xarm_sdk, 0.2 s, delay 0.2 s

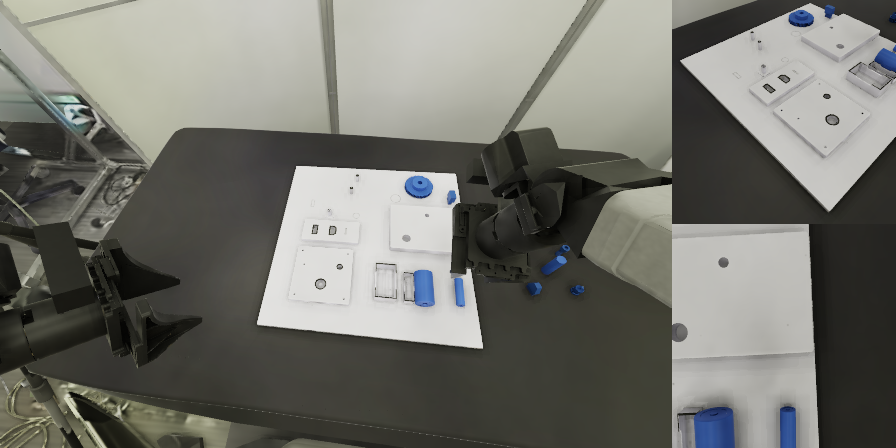R 381 -171 78, 31 -1 -95, -8 -100 -1, 50. L 296 262 119, 60 -61 -51, -70 -71 2, 74. Camera 191 13 515, 54 8 -84, 8 -100 -4
right.set_servo_cartesian([381.0, -171.0, 78.4, -179.2, -18.1, -4.7])
right.set_gripper_position(575)
left.set_servo_cartesian([296.5, 261.9, 119.4, 177.8, -59.1, -42.7])
left.set_gripper_position(850)

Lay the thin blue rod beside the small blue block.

right.set_servo_cartesian([374.4, -172.2, 22.4, -179.9, -15.3, -4.2])
right.set_gripper_position(573)
left.set_servo_cartesian([296.7, 261.7, 119.6, 177.8, -59.1, -42.6])
